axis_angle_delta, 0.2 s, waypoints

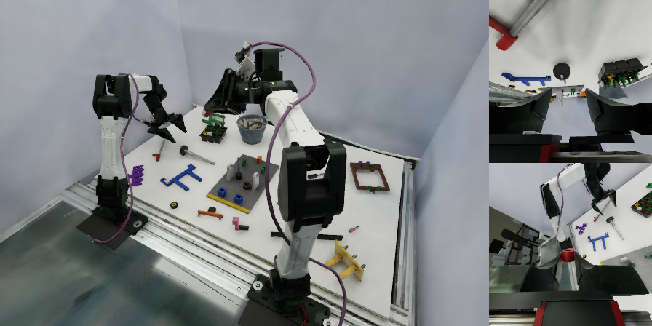R 242 49 368, 4 98 -22, 77 -16 -61, 25. L 397 363 87, 7 -35 -94, 100 1 7, 76. Camera -290 -340 692, 68 37 -63, 47 -88 -1

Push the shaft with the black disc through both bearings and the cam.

right position: 0.0 0.0 0.0; gripper: 0.0
left position: -0.7 -0.9 -1.5; rotation: -0.55 0.83 -0.03 4.0; gripper: 7.6
